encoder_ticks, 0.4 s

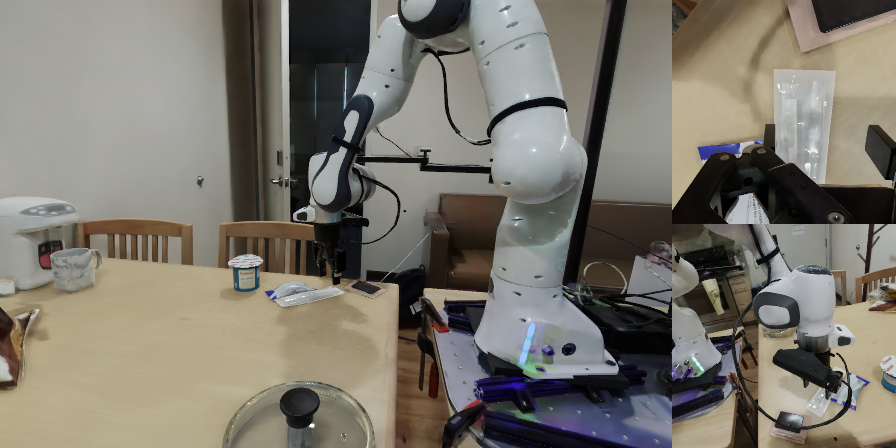R joints -33 21 -1 -138 -7 158 -67, 400 -272 52, -4 -3 -100, -65 76 1, 69. Camera 252 618 420, 14 -96 -23, -99 -15 2
1677,2287,2035,472,1969,3851,1285,69

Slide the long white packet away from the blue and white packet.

1625,2295,2073,478,2017,3868,1226,68
